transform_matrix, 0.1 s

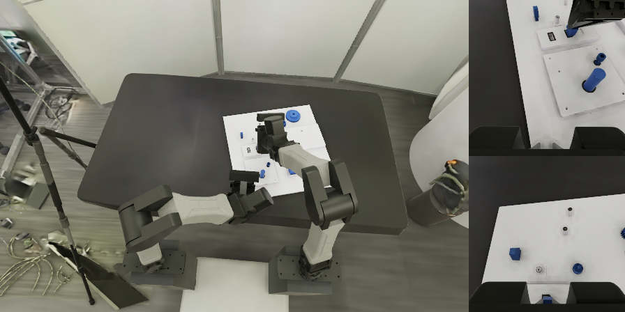R 428 -89 39, 66 27 -70, 22 -96 -16, 9. L 229 -31 19, 74 -4 -67, -4 -100 1, 15. Camera -95 -15 934, 47 2 -88, 5 -100 0
right matrix: 0.714 0.222 0.664 0.428 0.046 -0.961 0.272 -0.089 0.699 -0.164 -0.696 0.039; gripper: 0.009
left matrix: 0.674 -0.041 0.738 0.229 -0.021 -0.999 -0.036 -0.031 0.738 0.008 -0.674 0.019; gripper: 0.015

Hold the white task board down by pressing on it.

right matrix: 0.713 0.205 0.671 0.438 0.082 -0.974 0.210 -0.083 0.697 -0.095 -0.711 0.038; gripper: 0.000
left matrix: 0.702 -0.041 0.711 0.224 -0.032 -0.999 -0.026 -0.026 0.712 -0.005 -0.702 0.006
